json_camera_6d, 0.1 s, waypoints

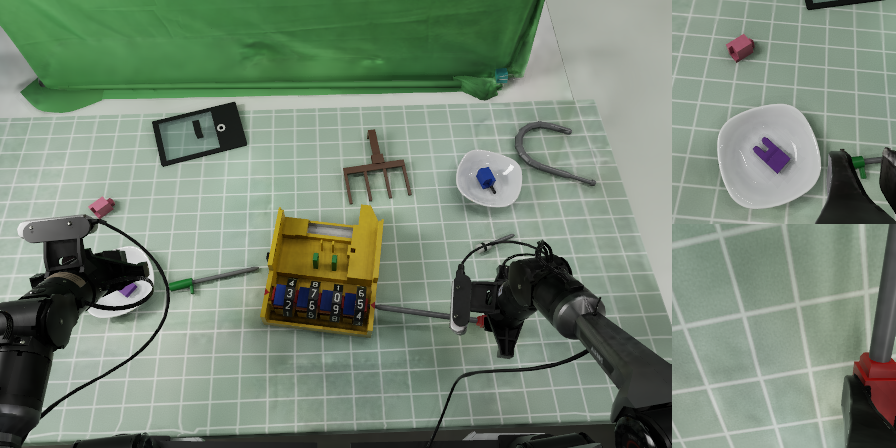R 262 165 827, 1 43 90, 14 -89 43, 18. L -328 50 712, -8 -25 97, 99 -11 5, 23. Camera 860, 0 -44 -90
{"right": {"position": [0.262, 0.165, 0.827], "rotation": [-0.991, -0.117, 0.069, 0.135, -0.894, 0.427], "gripper": 0.018}, "left": {"position": [-0.328, 0.050, 0.712], "rotation": [-0.092, -0.963, -0.252, 0.993, -0.109, 0.051], "gripper": 0.023}}

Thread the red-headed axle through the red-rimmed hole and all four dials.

{"right": {"position": [0.247, 0.162, 0.829], "rotation": [-0.993, -0.102, 0.064, 0.120, -0.894, 0.432], "gripper": 0.000}, "left": {"position": [-0.329, 0.051, 0.712], "rotation": [-0.093, -0.963, -0.252, 0.993, -0.109, 0.051], "gripper": 0.023}}
